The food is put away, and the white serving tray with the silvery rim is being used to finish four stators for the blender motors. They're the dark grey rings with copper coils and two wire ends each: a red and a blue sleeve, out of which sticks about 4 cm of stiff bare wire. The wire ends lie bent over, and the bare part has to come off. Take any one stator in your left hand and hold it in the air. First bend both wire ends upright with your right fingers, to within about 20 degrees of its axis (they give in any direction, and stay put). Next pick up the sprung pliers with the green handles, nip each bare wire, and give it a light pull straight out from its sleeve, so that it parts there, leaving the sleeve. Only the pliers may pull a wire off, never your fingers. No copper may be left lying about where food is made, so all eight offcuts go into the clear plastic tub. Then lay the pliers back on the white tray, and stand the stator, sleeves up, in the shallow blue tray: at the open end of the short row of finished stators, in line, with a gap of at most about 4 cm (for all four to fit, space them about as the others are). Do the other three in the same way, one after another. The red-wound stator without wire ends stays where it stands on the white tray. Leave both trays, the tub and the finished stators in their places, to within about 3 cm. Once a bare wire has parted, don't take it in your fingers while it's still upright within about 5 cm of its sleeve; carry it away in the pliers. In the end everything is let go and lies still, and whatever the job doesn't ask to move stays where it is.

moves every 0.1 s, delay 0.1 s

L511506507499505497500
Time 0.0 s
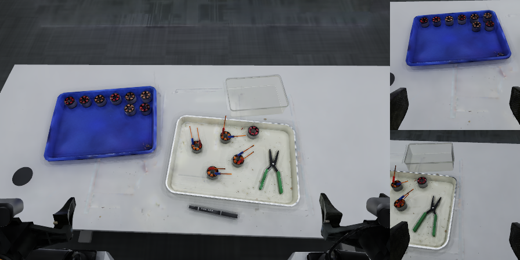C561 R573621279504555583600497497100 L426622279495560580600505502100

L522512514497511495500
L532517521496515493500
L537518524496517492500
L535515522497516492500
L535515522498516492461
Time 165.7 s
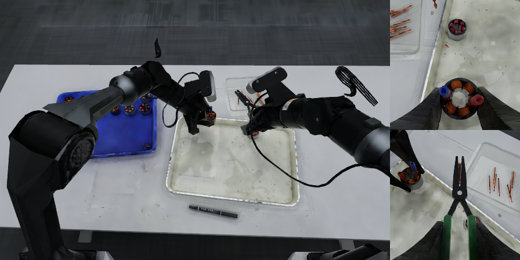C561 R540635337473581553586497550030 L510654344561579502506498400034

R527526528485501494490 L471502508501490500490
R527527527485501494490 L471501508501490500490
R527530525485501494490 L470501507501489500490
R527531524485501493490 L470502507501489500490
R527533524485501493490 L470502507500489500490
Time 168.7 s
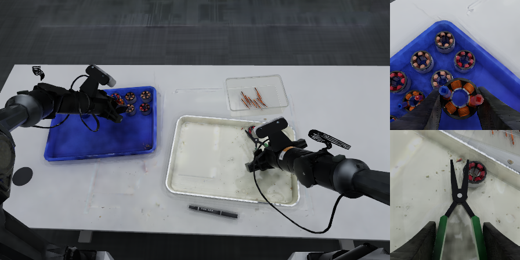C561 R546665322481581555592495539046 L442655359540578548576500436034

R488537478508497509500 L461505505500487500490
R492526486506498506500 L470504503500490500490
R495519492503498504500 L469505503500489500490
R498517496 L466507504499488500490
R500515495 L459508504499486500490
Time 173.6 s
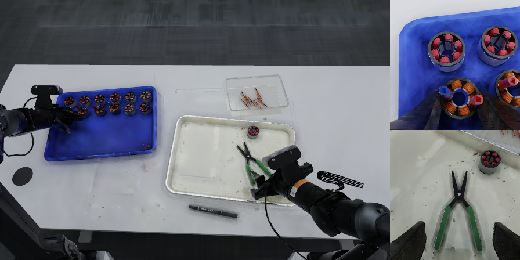C561 R545663310470570564591500542067 L394677367505579561600500493034

L501500502501500500508
L501500502
hold
hold
L500491495499500501500
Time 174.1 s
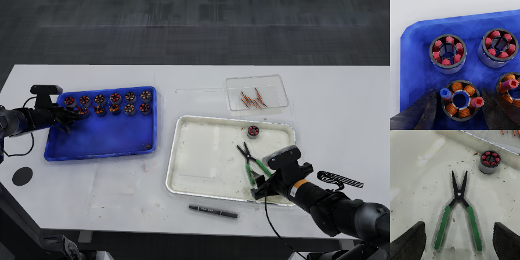C561 R545663310470570564591500542067 L393677367504579561600500493043

L499481489498500501500
L499473484496494501500
L499471482495490502500
L497473483495484502500
L497476484497482503500
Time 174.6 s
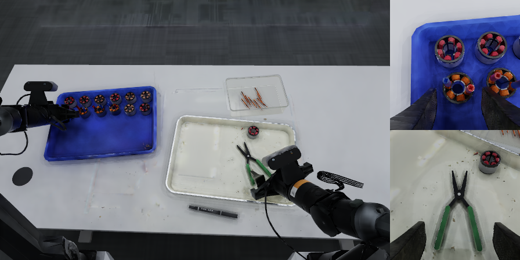C561 R545663310470570564591500542067 L393669363500581558600501499043

L497478485500481504537
L497478486503480504537
L496476487508481504524
L496475488511482503505
L496473488513485501500
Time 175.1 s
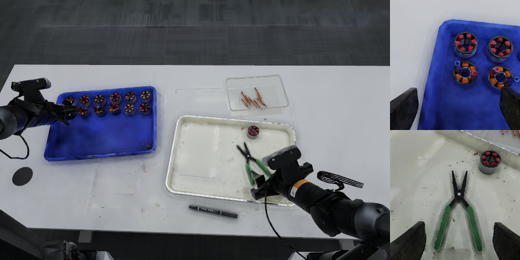C561 R545663310470570564591500542067 L393661357482580557597505525080

L496472488514486499500
L497479492510491499500
L498487497506495499500
L499493499503498500500
L499496500
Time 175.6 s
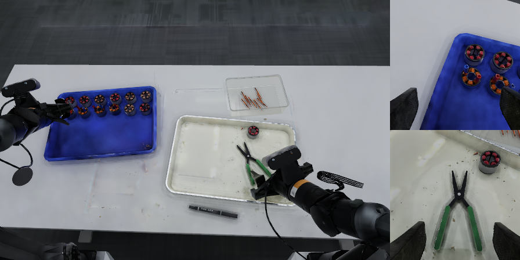C561 R545663310470570564591500542067 L392654354474573563593501538080

L499496500
L499496500
L500497500
L500498500
hold
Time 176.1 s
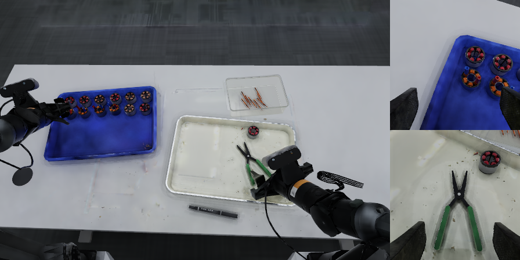C561 R545663310470570564591500542067 L392653354473573563592500539080

hold
hold
hold
hold
hold
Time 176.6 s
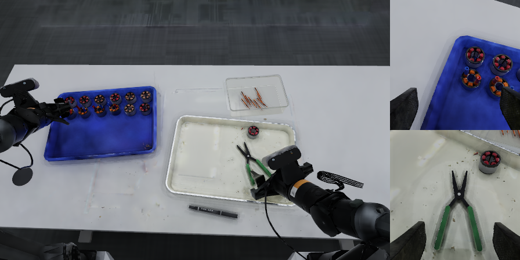C561 R545663310470570564591500542067 L392653354473572564592500539080

hold
hold
hold
hold
hold
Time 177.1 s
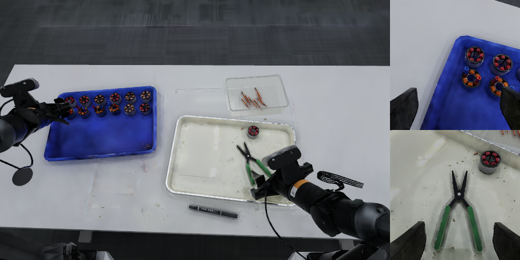C561 R545663310470570564591500542067 L392653354473572564592500539080

hold
hold
hold
hold
hold
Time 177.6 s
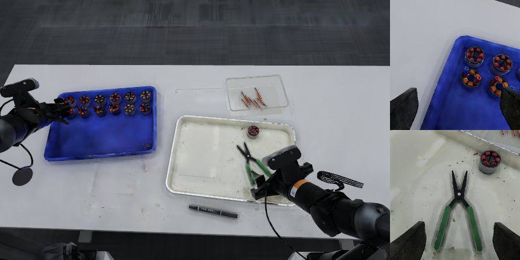C561 R545663310470570564591500542067 L392653354473572564592500539080

done
